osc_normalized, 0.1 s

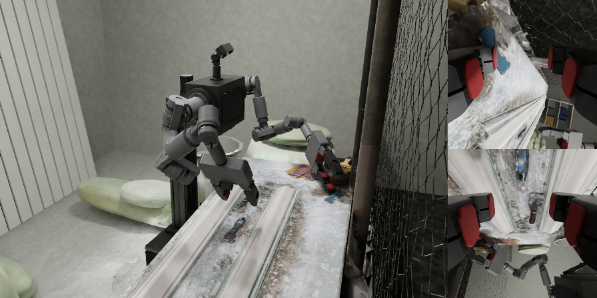R 414 -463 121, -2 62 -78, -100 -3 0, 106. L 709 -30 71, 57 -73 -38, 20 -32 93, 106. Base. Head 8 52. Camera 979 -1777 853, -41 85 -34, 90 44 0

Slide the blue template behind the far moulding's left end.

[0.000, 0.000, 0.000, 0.000, 0.000, 0.000, -1.00, -0.008, 0.016, 0.017, 0.010, -0.011, 0.010, -1.00, 0.000, 0.000, 0.000, 0.000, 0.000]
